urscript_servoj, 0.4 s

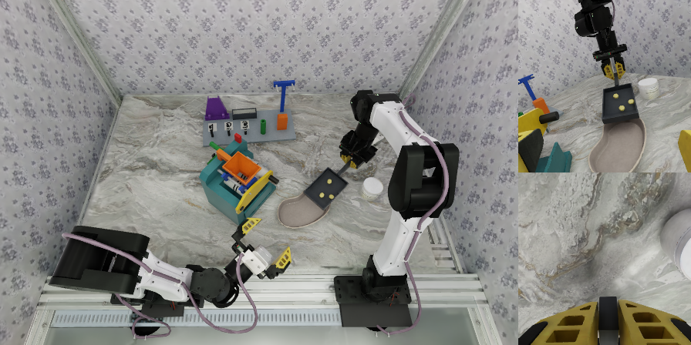R joints 2 112 91 -72 -2 49, 361 -285 103, -4 3 -100, -73 -68 1, 11. L joints -97 90 15 79 -51 17, 98 -29 185, 71 -70 4, -67 -70 -24, 89. Camera -112 -3 855, 50 1 -86, 0 -100 -1
servoj([0.0430, 1.9485, 1.5938, -1.2481, -0.0341, 0.8559]) # right
rq_move(225) # right
servoj([-1.6983, 1.5741, 0.2702, 1.3744, -0.8981, 0.3024]) # left
rq_move(10) # left

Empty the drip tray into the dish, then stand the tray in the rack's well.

servoj([0.1527, 1.7945, 1.4688, -1.1368, 0.1427, 0.9772]) # right
rq_move(255) # right
rq_move(9) # left
